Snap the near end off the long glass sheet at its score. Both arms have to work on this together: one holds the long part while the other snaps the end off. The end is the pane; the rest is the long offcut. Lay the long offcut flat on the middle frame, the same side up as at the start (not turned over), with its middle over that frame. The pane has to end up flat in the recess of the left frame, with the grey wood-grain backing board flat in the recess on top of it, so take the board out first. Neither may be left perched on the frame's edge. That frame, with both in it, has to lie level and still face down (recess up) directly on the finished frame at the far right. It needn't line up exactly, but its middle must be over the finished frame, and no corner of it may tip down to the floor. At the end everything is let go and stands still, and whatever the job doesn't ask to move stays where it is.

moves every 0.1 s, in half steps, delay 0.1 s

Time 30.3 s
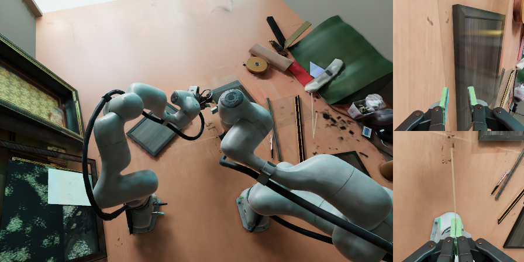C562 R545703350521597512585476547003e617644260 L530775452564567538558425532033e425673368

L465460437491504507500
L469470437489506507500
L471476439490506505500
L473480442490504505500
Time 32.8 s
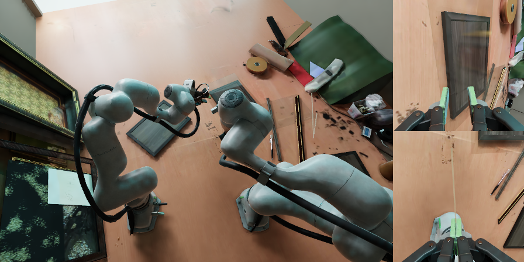C562 R546703350521597512585476547003e617644260 L523758448564567538559426532033e421657357

L489512465492504503500
L488506477496502504500
L489504487
L495502494
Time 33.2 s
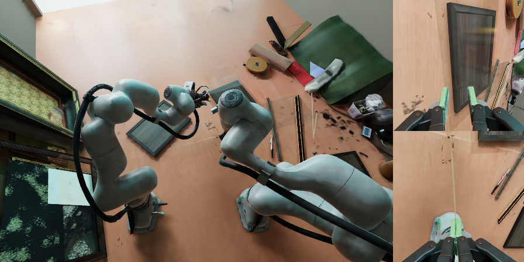C562 R546703350521597512585476547003e617644259 L522760444563569535561428533033e421656355

L498502496
hold
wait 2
R499508530505500490497 L476498496498504504506
R501518558509500483497 L452496494497508510506
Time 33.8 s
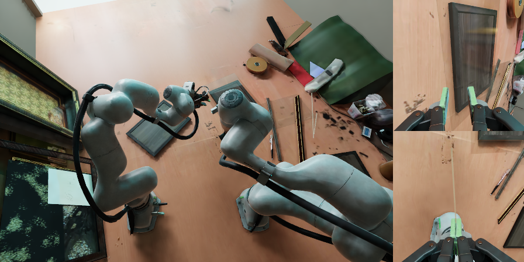C562 R546703351522597513585475547003e616643260 L522760443563570534562428533034e421654354

R501526582512500475497 L430494492497512516500
R498524568508500479497 L438496495499510516500
R496524572508500477497 L436494493500512518500
R495520578510500475497 L435496489500514518500
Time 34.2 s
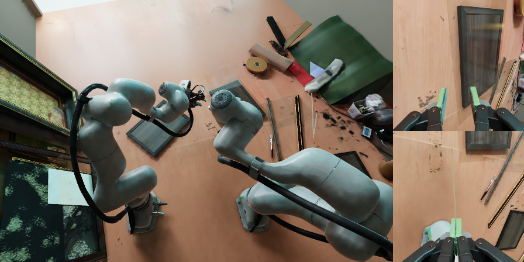C562 R546707361532593519581463545003e609639264 L513759442560574530566432533039e421649349

R497518588514500471497 L429498488500516520500
R496514570510500477497 L441498491501514516500
R496516572510500477497 L439498491502514518500
R497516578512500475497 L437498491502516518500
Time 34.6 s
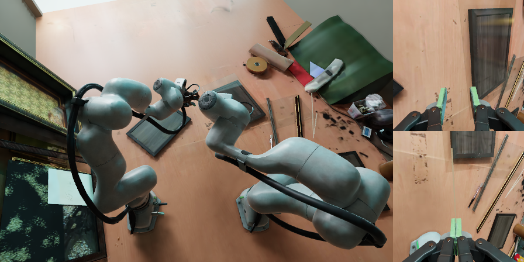C562 R547710372542587525576451542003e601634270 L505758441557578526572437531039e422645344

R498518590514500471497 L429498488500518520500
R496514570510500479497 L443498491500516518500
R496522572510500479497 L440498493502516518500
R496526576510500477497 L438498493502516518500
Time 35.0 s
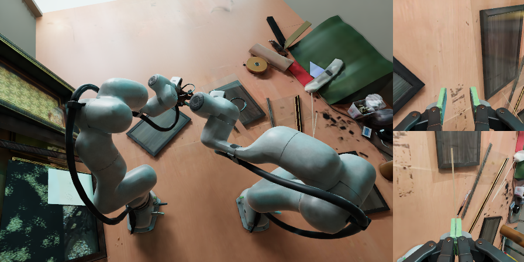C562 R547714383552580530570440539003e592630278 L495758440552582522578443528039e423641339

R499530584514500473497 L431498490502518520500
R496524566510500479497 L444498493503516516500
R496532566510502479497 L442498493503518516500
R496538570510502479497 L438498493500520518500
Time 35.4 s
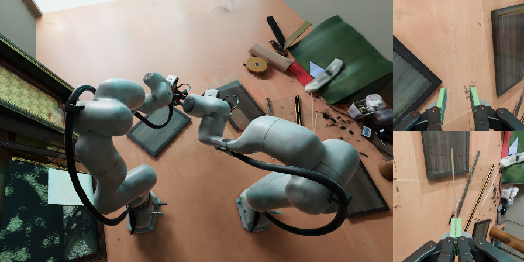C562 R547719393560572535562430536003e584628288 L486757439547586519583450524039e424639335

R497544578514500477497 L430498492500520520500
R497536560510500481497 L444498495501516516500
R497544558509502483497 L444496497503518514500
R497548558509502483497 L442496497503520516500
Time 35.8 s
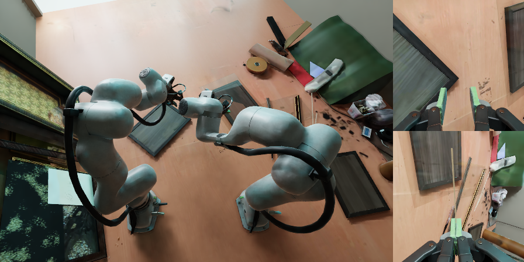C562 R547726403567563539555423532003e577628300 L477757437541590515588457521039e425637331

R501554564512502479497 L434496496500522518500
R502542550507502483497 L448498500501518514500
R502548546507502483497 L446496501501518514500
R502550546508502481497 L442494501501520514500
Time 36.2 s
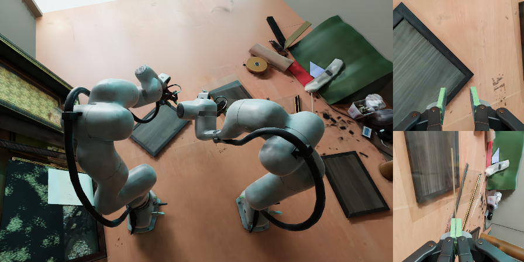C562 R546735411571557542549418528003e570631313 L467756435535593512592464516039e426635329

R504554550510502479497 L432494500501522516500
R505536537508504481497 L451494506501520512500
R508530527507506485497 L443494507501522514500
R509524517505504488497 L435494505501524516500
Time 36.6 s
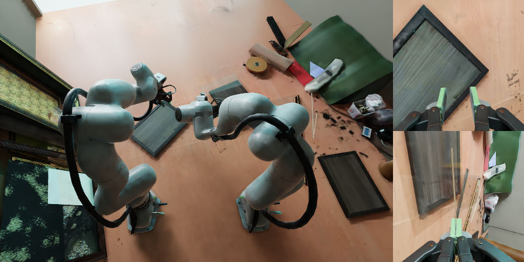C562 R546745417573552544544414526003e565635323 L458755434528596509595471512039e426634326

R509516509505504490497 L435496507501522516500
R510524503503504492497 L425494506498524518500
R510532499503504492497 L419494505498526520500
R510532499501504492497 L431494506499524516500
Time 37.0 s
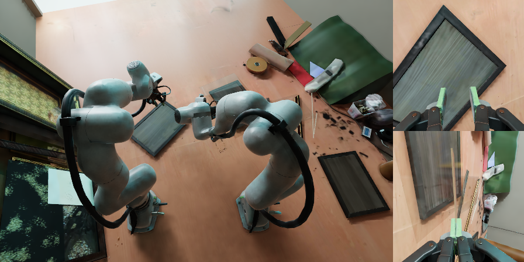C562 R546749419575549545543413524003e563637328 L446755432520598505598480506039e426634325

R512520499501504494523 L427494506499524516500
R512504499498504496523 L421496505498526518500
R514492499498502498520 L429496506499524516500
R514486501498502500510 L425496506498526518500
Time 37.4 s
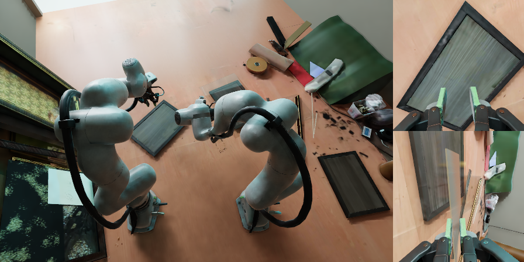C562 R546753419575549544543413524020e562639331 L434753431511599503599490499039e426633324

R516484499 L421496505497526518500
R516484499 L431498508497526516500
R509510493494500505506 L457500512497520510500
R499534488491500511506 L481504514499516506500
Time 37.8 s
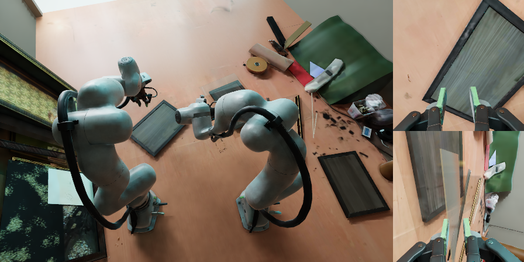C562 R547753420575549544543413524026e562639332 L422752429502600500600498492039e425633323

R494556481489500513500 L497506516500514502500
R494572475487502515500 L503508516500514500500
R496582474485504515500 L503508516500514500500
R498586474485504517500 L503508516500512500500
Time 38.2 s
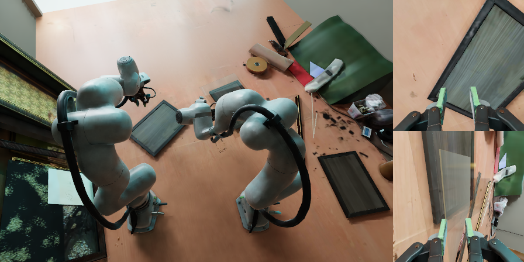C562 R544760420570556543549417528032e562640333 L420752429500600500600500491039e425633323

R500586476487504517500 L505508516500512500500
R502586476487504517500 L505508516500512500500
R506576478487504515500 L505508516500512500500
R508566481489504513500 L505508516500512500500
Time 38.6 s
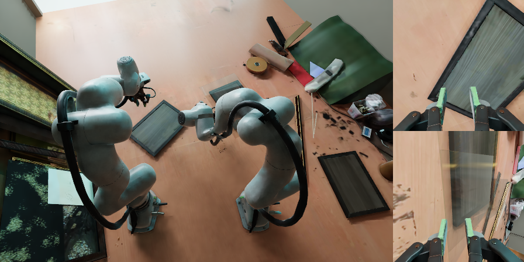C562 R542773419565565540556424533032e561643338 L420752429500600500600500491039e425633323

R509552483491504511500 L505508516500510498500
R507544485493504509500 L507508515500508498500
R507542485493504507500 L505508512
R507542485493502507500 L505508508
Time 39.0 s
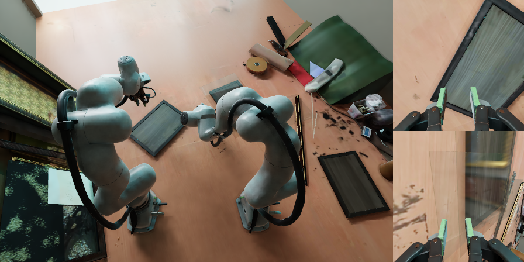C562 R542780418561570537561429535032e561645341 L420752430499600500599501487039e425633323

R507544485493502507500 L503508508
R507544487493502507500 L503506508
R498530482494502505500 L503506508
R486518477 L503506506
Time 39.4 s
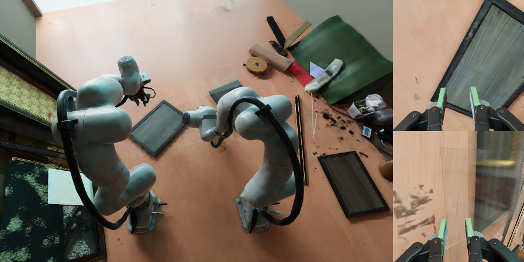C562 R541786417558573535564432536032e561646343 L420752430499600500599501486039e425633323

R476496474 L503506506
R468480469 L503508506
R474466470 L503508506
R486456473 L503508506
